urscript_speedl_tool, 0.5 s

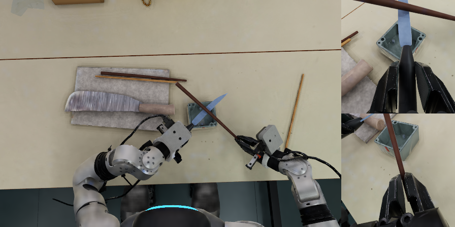R 190 779 67, -67 55 50, 61 4 79, 6. L 41 759 88, 59 62 52, 65 2 -76, 20. Camera 850, 0 98 18, 100 0 0

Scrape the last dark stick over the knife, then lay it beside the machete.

speedl(in_tool([-0.108, 0.002, -0.093, -0.01, -0.16, 0.00]), a=5) # right
rq_move(247) # right
speedl(in_tool([0.000, 0.000, 0.000, 0.00, 0.00, 0.00]), a=5) # left
rq_move(255) # left
